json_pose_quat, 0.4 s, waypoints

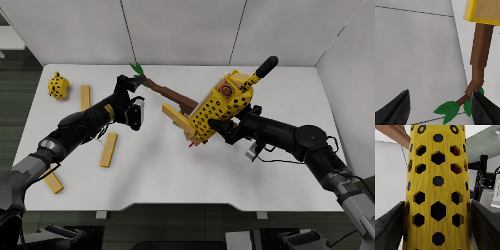R 301 -92 290, 50 77 -40, -74 62 27, 62. L 404 134 249, 76 -50 -41, -40 12 -91, 60. Camera 4 -2 856, 43 -1 -90, 2 -100 2
{"right": {"position": [0.301, -0.092, 0.290], "rotation": [0.436, -0.285, 0.787, 0.329], "gripper": 0.062}, "left": {"position": [0.404, 0.134, 0.249], "rotation": [0.230, -0.440, 0.714, -0.495], "gripper": 0.060}}

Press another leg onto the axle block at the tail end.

{"right": {"position": [0.276, -0.059, 0.274], "rotation": [0.386, -0.338, 0.771, 0.377], "gripper": 0.021}, "left": {"position": [0.453, 0.193, 0.238], "rotation": [0.245, -0.580, 0.628, -0.457], "gripper": 0.065}}
